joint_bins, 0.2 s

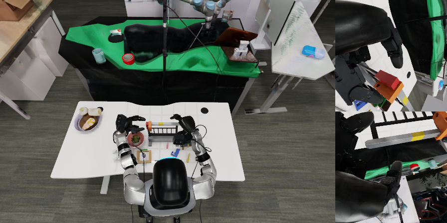R joints -28 -27 12 -10 -36 11 16, 368 -60 245, 33 57 -76, 74 35 58, 79, tips -11 41 128, -6 133 127, -44 50 62. L joints -53 18 30 58 19 15 -46, 410 123 223, -8 -100 1, -99 8 7, 54, tips -17 -54 127, -18 -119 126, -52 -47 58. Camera -146 11 1138, 57 -3 -82, -7 -100 -1

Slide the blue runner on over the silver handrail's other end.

141 113 131 122 128 110 133 121 129 138 129 130 120 129 128 128 128 128 128 128 128 128 128 128 153 128 128 128 128 128 128 128 128 128
